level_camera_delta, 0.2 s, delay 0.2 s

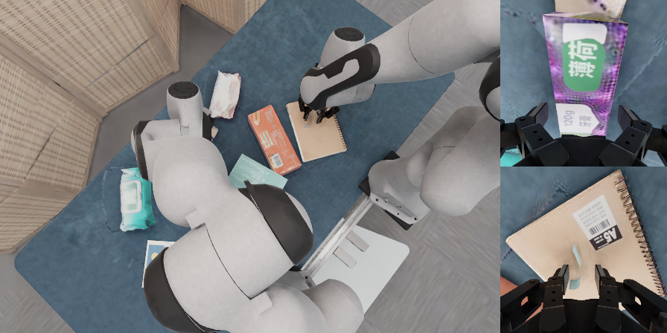R 207 920 344, -7 96 -28, 96 -1 -27, 34. L -199 927 202, -13 95 -30, 91 -1 -41, 85. Camera 956, -1 98 19, 100 1 0

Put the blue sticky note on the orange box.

R499500501501500500499 L500501502501500500500
